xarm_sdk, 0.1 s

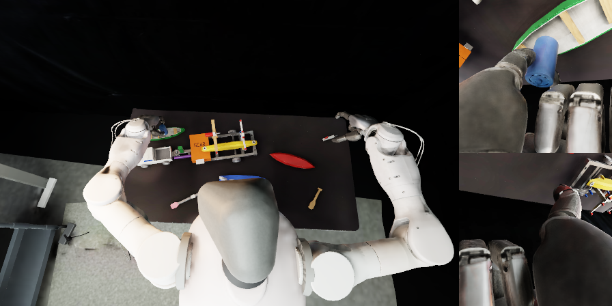R 510 -403 252, 8 30 -95, -97 26 0, 94, tips -56 -47 194, -56 -158 197, -20 -80 98, 0 -81 92, 18 -88 81. L 566 400 74, 2 -18 -98, 96 28 -3, 30, tips -42 78 191, -41 122 197, -16 79 100, 3 80 94, 21 85 83. Camera 67 45 1156, 34 1 -94, 4 -100 0
right.set_servo_cartesian([510.0, -402.7, 252.1, -179.7, 17.9, -104.8])
right.set_gripper_position(850)
right.move_thumb(-55.7, -46.8, 194.3)
right.move_index(-56.4, -157.9, 197.3)
right.move_middle(-20.5, -79.6, 98.2)
right.move_ring(-0.2, -80.7, 92.5)
right.move_little(18.1, -88.2, 80.8)
left.set_servo_cartesian([566.2, 400.4, 74.0, -178.5, 10.1, 106.5])
left.set_gripper_position(272)
left.move_thumb(-42.1, 77.5, 190.8)
left.move_index(-41.1, 122.3, 197.1)
left.move_middle(-16.1, 79.3, 100.5)
left.move_ring(3.0, 79.5, 93.8)
left.move_little(21.4, 84.9, 82.7)

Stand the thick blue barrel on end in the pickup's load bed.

right.set_servo_cartesian([510.1, -402.5, 252.0, -179.7, 18.0, -104.8])
left.set_servo_cartesian([566.8, 401.3, 76.3, -178.7, 10.0, 106.5])
left.set_gripper_position(162)
left.move_thumb(-42.3, 77.2, 190.9)
left.move_index(-41.0, 122.0, 197.0)
